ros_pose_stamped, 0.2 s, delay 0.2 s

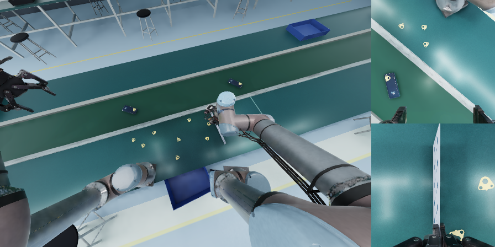R 364 -180 79, 5 -10 -99, -34 94 -11, 3. L 271 612 438, 0 0 -100, -87 50 0, 88. Camera 61 5 778, 38 5 -92, 6 -100 -3
right_pose: {position: {x: 0.3644, y: -0.1799, z: 0.0792}, orientation: {x: -0.172, y: 0.984, z: -0.053, w: 0.014}}
right_gripper: {position: 0.0026}
left_pose: {position: {x: 0.2712, y: 0.6124, z: 0.4382}, orientation: {x: -0.500, y: 0.866, z: 0.000, w: 0.001}}
left_gripper: {position: 0.0876}

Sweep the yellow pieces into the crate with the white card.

right_pose: {position: {x: 0.3537, y: -0.1529, z: 0.0795}, orientation: {x: -0.173, y: 0.984, z: -0.051, w: 0.011}}
right_gripper: {position: 0.0004}
left_pose: {position: {x: 0.2713, y: 0.6124, z: 0.4382}, orientation: {x: -0.501, y: 0.866, z: 0.000, w: 0.001}}
